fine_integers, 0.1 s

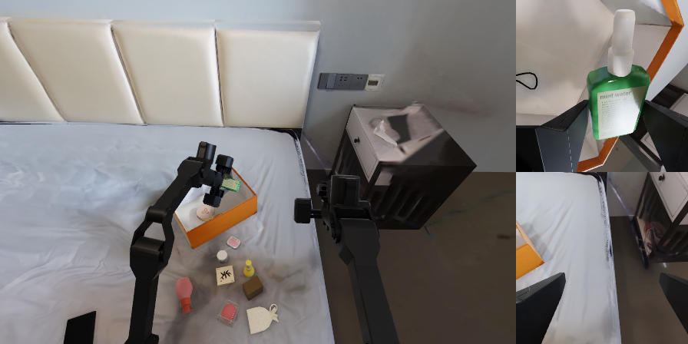R 355 -243 280, 76 -4 -65, -4 -100 2, 86. L 560 65 136, 47 -39 -79, 76 -27 59, 42. Camera -62 -58 841, 70 1 -71, 2 -100 0
35532,-24286,28039,28262,-524,12914,8580,56046,6467,13554,20951,13729,2568,4195

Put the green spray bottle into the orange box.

35534,-24284,28049,28263,-534,12920,8600,56404,8732,4464,20195,17134,838,2582
